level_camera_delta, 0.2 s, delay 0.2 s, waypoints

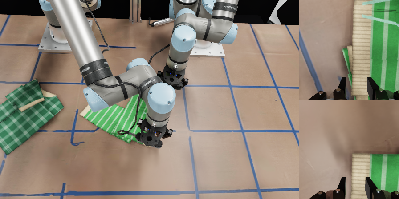R 68 772 280, 1 100 0, -94 1 34, 32. L 144 759 502, 0 100 0, -96 0 28, 34. Camera 810, 6 86 50, 100 -7 0

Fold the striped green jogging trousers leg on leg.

R499519500500500500497 L500516501500500500497
